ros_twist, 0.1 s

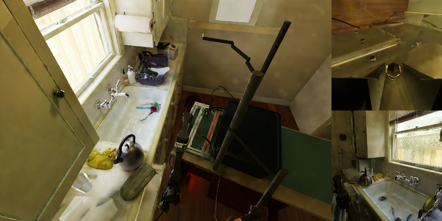R -61 606 29, 23 57 -79, -19 82 54, 26. Camera -196 826 1250, 29 -61 -73, -90 -43 0

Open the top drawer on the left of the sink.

twist: {linear: {x: -0.050, y: -0.013, z: 0.002}, angular: {x: -0.01, y: 0.03, z: 0.03}}
gripper: {position: 0.021}
